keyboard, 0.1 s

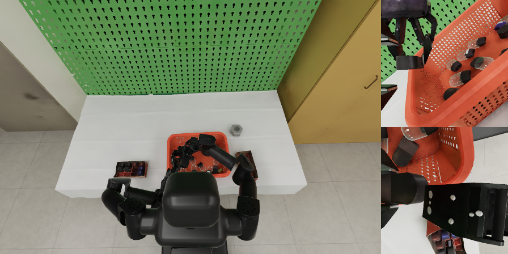R -135 1241 517, -58 81 -5, -80 -56 23, 36. L -147 1204 440, -1 51 86, -63 67 -40, 53. Camera 1403, -2 85 53, 100 2 0

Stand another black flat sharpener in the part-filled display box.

R> a1 s1 e1 x36 L> a1 f2 w2
